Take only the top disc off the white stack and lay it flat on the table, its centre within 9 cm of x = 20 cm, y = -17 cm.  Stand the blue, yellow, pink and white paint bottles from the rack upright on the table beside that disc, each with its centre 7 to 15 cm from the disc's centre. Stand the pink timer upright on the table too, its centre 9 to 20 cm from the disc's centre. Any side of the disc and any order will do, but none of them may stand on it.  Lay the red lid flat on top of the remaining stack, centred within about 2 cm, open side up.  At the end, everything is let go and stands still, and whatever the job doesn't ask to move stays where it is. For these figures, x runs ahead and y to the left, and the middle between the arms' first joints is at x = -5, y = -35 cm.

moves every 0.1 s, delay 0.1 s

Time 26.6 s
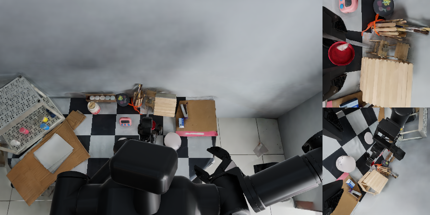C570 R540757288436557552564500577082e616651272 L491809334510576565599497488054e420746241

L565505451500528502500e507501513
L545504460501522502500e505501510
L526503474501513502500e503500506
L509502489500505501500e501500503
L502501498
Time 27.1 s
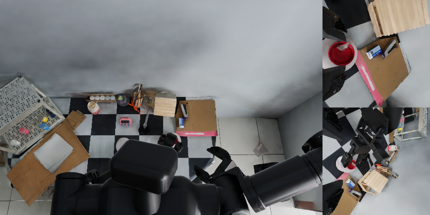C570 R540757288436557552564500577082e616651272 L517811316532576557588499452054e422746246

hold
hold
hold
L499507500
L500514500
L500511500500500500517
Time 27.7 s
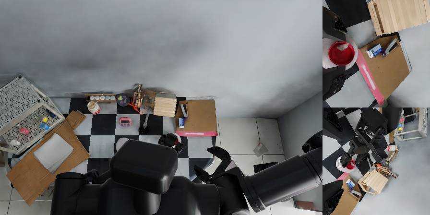C570 R540757288436557552564500577082e616651272 L517813316532576557587499452054e422746246

L501504500500501500517
L501500500500500500514
L500499500500500500506
L497490493e491498502
L493481488e486497499
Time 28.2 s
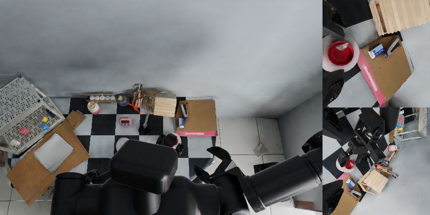C570 R540757288436557552564500577082e616651272 L517814316532576556587499452070e422746246

L490469482
L487462476
L486459474500500499475
L485459475500500499475
L488468480500500500479
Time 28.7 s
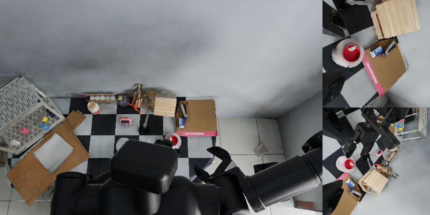C570 R540757288436557552564500577082e616651272 L511797305532576557587499451060e414744242

L492476486500500500491
L496488492
L498496498
L498500500
hold
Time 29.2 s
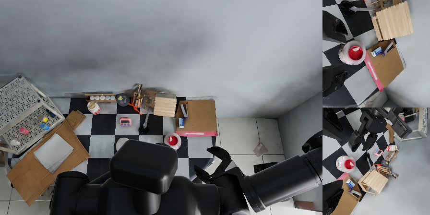C570 R540757288436557552564500577082e616651272 L508790301532576557587499451045e411743238

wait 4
L498501503500499499500e500500500
L493505514499495499500e500500498
L483510531499488498500e501500496
L471515546500482497500e501500493
L456520556501478498500e500499490
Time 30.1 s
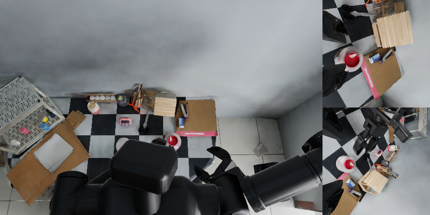C570 R540757288436557552564500577082e616651272 L503792309528576559592496461045e411743237

L440524563501474498500e501499489
L422526566502471497500e500498487
L402527564504469498500e499497485
L384526557506467500500e499497484
L369523545507467502500e499496483
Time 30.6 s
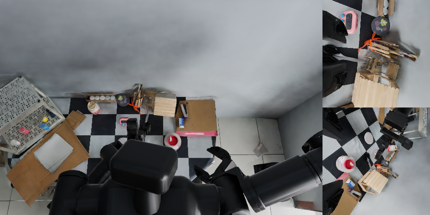C570 R540757288436557552564500577082e616651272 L465803339500571570599492508045e411742230

L357519529508468504500e498495482
L349514512508469506500e497494481
L351508494508471507500e497494481
L358500480508474508500e498494482
L370495468507477510500e498494483
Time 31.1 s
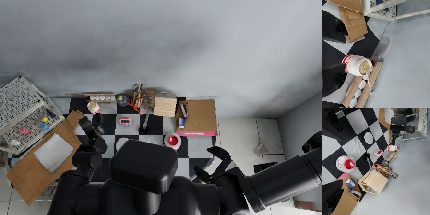C570 R540757288436557552564500577082e616651272 L393809345457558569582494557045e410739222

L387491463506481510500e498494485
L410489463505485509500e499495487
L434490468504489507500e499496490
L463494480502494504500e500497494
L485499491500497501500e500499498
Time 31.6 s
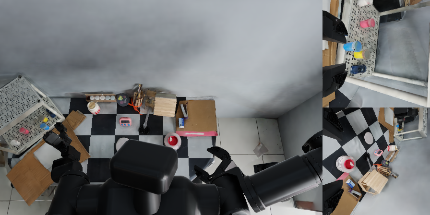C570 R540757288436557552564500577082e616651272 L348804328432544558564499576045e409737216

L497500498
hold
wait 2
L494506505
L487511510
L481515516
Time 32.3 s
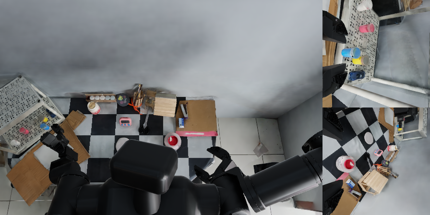C570 R540757288436557552564500577082e616651272 L344805327431544557563499577045e409737217

L478517520
L483514517
L488509513
L494505507501500501475
L498502503501500501475
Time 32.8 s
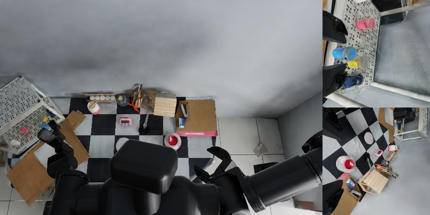C570 R540757288436557552564500577082e616651272 L335812334430543557563499578043e407740228

L501501501500500500481e496498501
L502501500500501500492e495498500
L509492494500501500494
L515485486499500500494
L517482484500500500494
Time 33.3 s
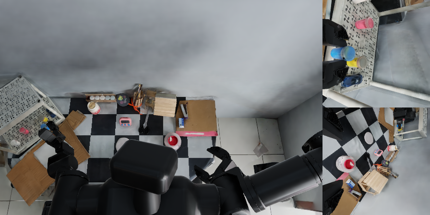C570 R540757288436557552564500577082e616651272 L337810333430543557563499578027e406739226

L516483484500501500504
L510491490
L503497497
hold
hold
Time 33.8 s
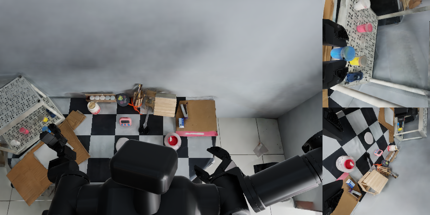C570 R540757288436557552564500577082e616651272 L342805328430543558563499577027e407737218

hold
L517503505500505501500e501500498
L561512515499519502500e506500493
L620524520498536502500e512500486
L667531510498546500500e516499482
L610521499499528499500e510499488
L612515486499528498500e509498488
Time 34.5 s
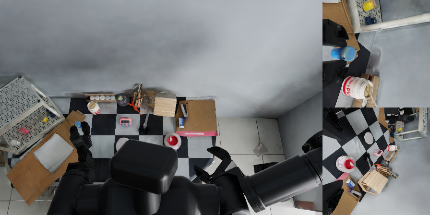C570 R540757288436557552564500577082e616651272 L389813337464542583592502539027e411736213

L630507480501534498500e509497486
L619510473500529496500e510497487
L549504485500512498500e504499494
L508500497
hold
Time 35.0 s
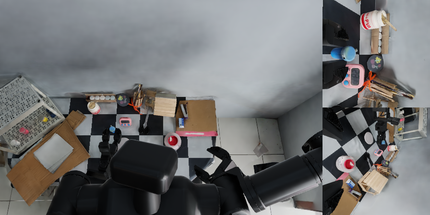C570 R540757288436557552564500577082e616651272 L432816332499542591600499501027e415736209

hold
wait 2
L500507499
L500513499
L500516499
L501513501
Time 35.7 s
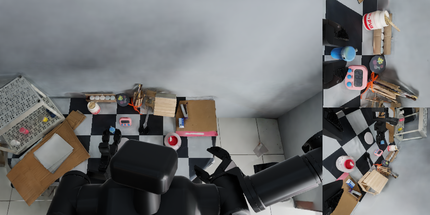C570 R540757288436557552564500577082e616651272 L431819331499542591600499501027e415736210

L501508501500500500518e494503510
L502503501500500500518e491501508
L502502499500501500514
L502500500500500500506
L500493494
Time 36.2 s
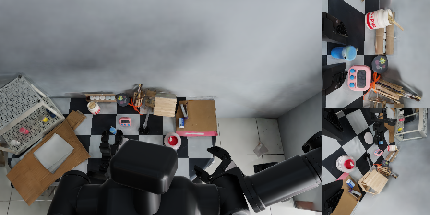C570 R540757288436557552564500577082e616651272 L431821332499542591600500501043e414737212

L501484488
L500476480
L498470476e478477477
L498475479e481480482
L501482484
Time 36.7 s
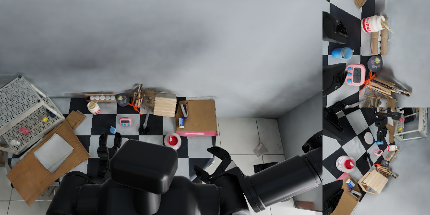C570 R540757288436557552564500577082e616651272 L431810325499541591600500502043e409731205

L501492491
L499497497
hold
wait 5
L485502507500497501500e501502503
L446504524501488504500e502508511
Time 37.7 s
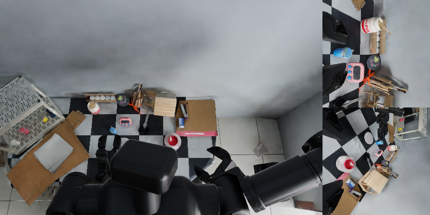C570 R540757288436557552564500577082e616651272 L431807322498542591600500502043e406728203

L393503543502475508500e503516522
L351496549502464509500e504521531
L402493530502477505500e503513521
L394488519503473503500e504513524
L360490503502461499500e506517532
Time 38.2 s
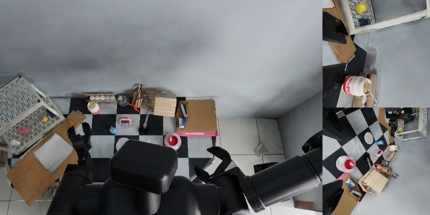C570 R540757288436557552564500577082e616651272 L380807335457539582590509543044e407734212

L396485503503472500500e503511525
L413488490504473497500e503510524
L408501472502466492500e505511529
L411495469504467493500e503509529
L451498480504480495500e503506519
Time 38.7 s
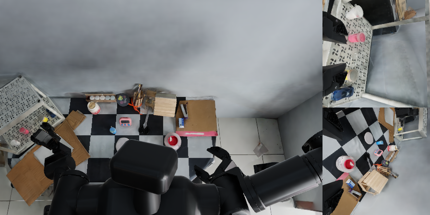C570 R540757288436557552564500577082e616651272 L327804326421540546552503586044e408740225

L483503491501492497500e502503508
L498503499
L501502500
hold
hold
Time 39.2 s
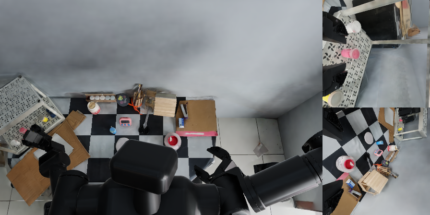C570 R540757288436557552564500577082e616651272 L319804322417542538541499591044e408741230

L493506504
L485511508
L477514512
L474516515
L480514512
L486509510
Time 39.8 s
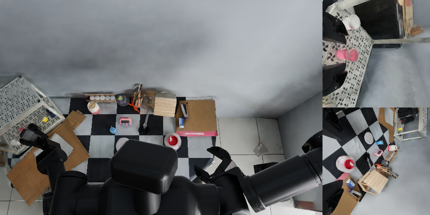C570 R540757288436557552564500577082e616651272 L310811326418543537541499591044e405741240

L493505506500500500477
L497500504500500500477
L499498502500501500481
L500499501500501500492
L507494497500500500493
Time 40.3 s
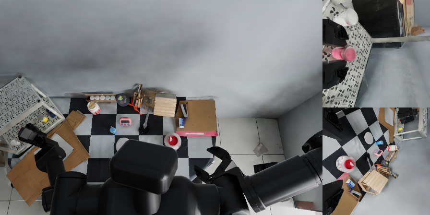C570 R540757288436557552564500577082e616651272 L307813328418543537541499591028e404740244

L514488494500500500493
L522482489500501500493
L526478485
L522481487
L517486490
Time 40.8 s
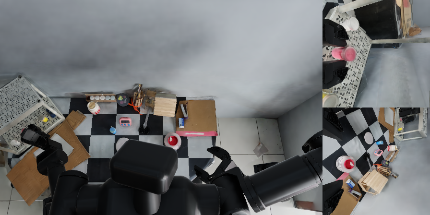C570 R540757288436557552564500577082e616651272 L316805324418543537541499591027e407741233

L508493494e496496487
L503498498e495497495
hold
hold
hold
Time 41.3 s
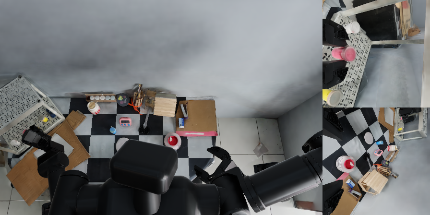C570 R540757288436557552564500577082e616651272 L319802322418543538541499591027e407739227

hold
L509501504500504501490e501499497
L535506515499515504490e503498488
L574515524498530506490e505496476
L618526522497542505504e508493466
L653533507496549502500e510489460
L599524496497530500490e507493474
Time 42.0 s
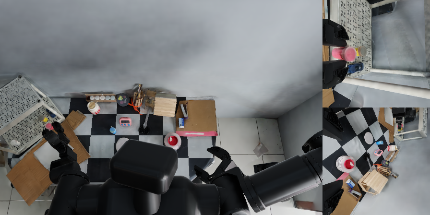C570 R540757288436557552564500577082e616651272 L354807334442538572579505561027e409738218

L605520482498529498490e506491475
L636513474500538496504e506487471
L602516473497526495500e506491478
L576508471498519495490e504491483
L561498479501516496490e502493487
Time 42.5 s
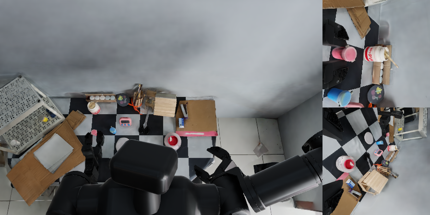C570 R540757288436557552564500577082e616651272 L409816327488542590599502513027e413733205

L540503483499509497504e503496491
L508501496
L500498501500500500490
hold
L499500501500500501504
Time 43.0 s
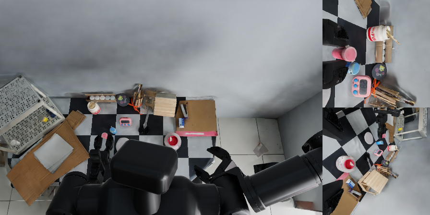C570 R540757288436557552564500577082e616651272 L422816323499542591600498502027e414731203

hold
L500500500500500500490
hold
L500500500500500500504
L500507500
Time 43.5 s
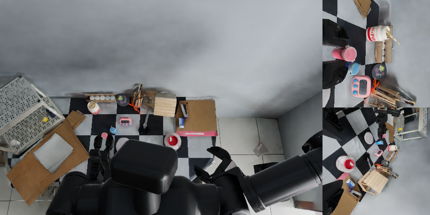C570 R540757288436557552564500577082e616651272 L422816323499542591600499501027e414732203

L499513499500501500490
L500514499
L501512501500500500504
L502507501500500500518e494503509
L502502501500500500517e490500507
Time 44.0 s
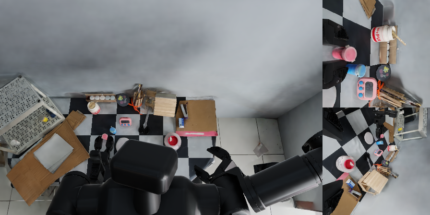C570 R540757288436557552564500577082e616651272 L421821322499542591600499502029e415734205

L502501500500501500514
L503500500500501500506
L501492494
L500484489
L499475481
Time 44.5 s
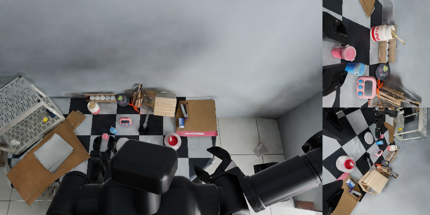C570 R540757288436557552564500577082e616651272 L422819322500542591600499501043e411732205

L498469476
L499474479500500500493
L499482483500500500493
L500491492500500500494
L500497497e494496500
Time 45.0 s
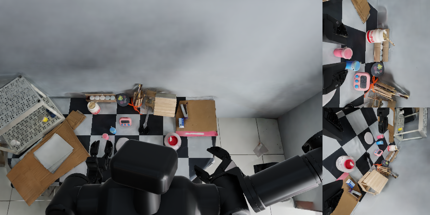C570 R540757288436557552564500577082e616651272 L421808313499542591600499501039e407723196

Le495498502
L502499500
hold
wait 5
L489500506500497501500e500502503
L458501522502489504500e501510511
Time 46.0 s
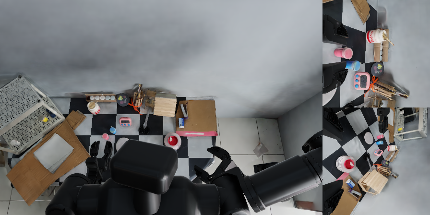C570 R540757288436557552564500577082e616651272 L421807313499542591600499502037e406723197

L417500540504478508500e503520522
L380495550505467511500e505528534
L357486547506458511500e506532544
L348479532508452508500e508532553
L353477511508448504500e508529559
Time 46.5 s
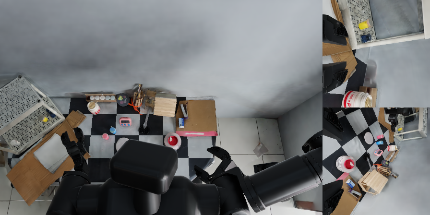C570 R540757288436557552564500577082e616651272 L367805328446532577584512554037e407733211

L372482489507447498500e508523562
L400491475506449493500e508517562
L432503467505454489500e508511558
L461511469504462487500e507506550
L482513476503472488500e505502538
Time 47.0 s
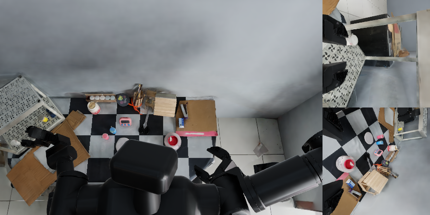C570 R540757288436557552564500577082e616651272 L315801316407535510511502599037e409742238

L494510487501484492500e503500523
L499506495500494497500e502500510
L500503498
L500503498
L500502498
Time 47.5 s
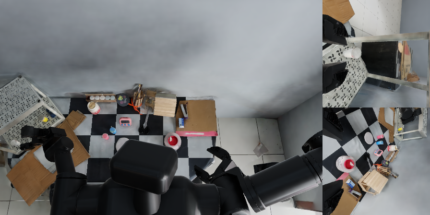C570 R540757288436557552564500577082e616651272 L312804311410543492491500600037e410743248

L500501498
hold
hold
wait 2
L494503500500500503500
L487506501500499507500
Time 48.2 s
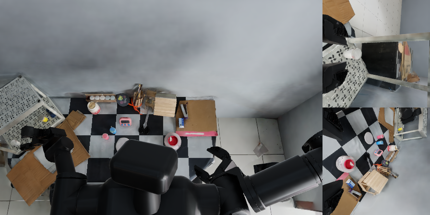C570 R540757288436557552564500577082e616651272 L312804310410542492491500600037e410743249

L483511501500499506500
L483510502
L485508500
L487506500500499501500
L489505500
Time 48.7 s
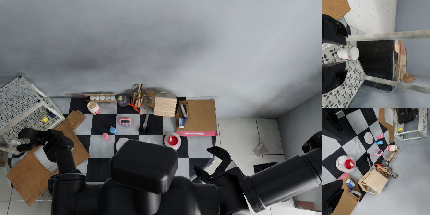C570 R540757288436557552564500577082e616651272 L304809310407536491490499600037e408740259

L493502501
L494501500
L494502500
L493503500
L493503500
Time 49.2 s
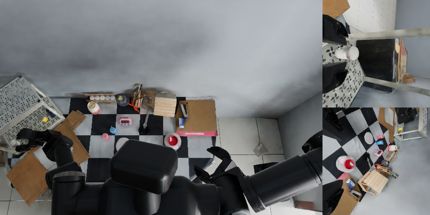C570 R540757288436557552564500577082e616651272 L301811310407536491490499599037e406737266

L493502500
L495500500500500501483
L498499501500500501483
L499500500500499500487
L499500500500499500493
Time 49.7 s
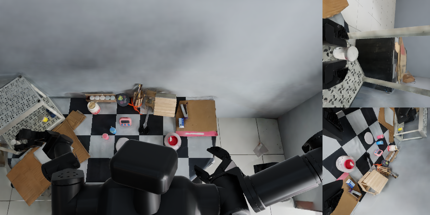C570 R540757288436557552564500577082e616651272 L299812310407535491490499600028e404733275

L499500500500500500493
L499500500500500500493
hold
hold
L510491500
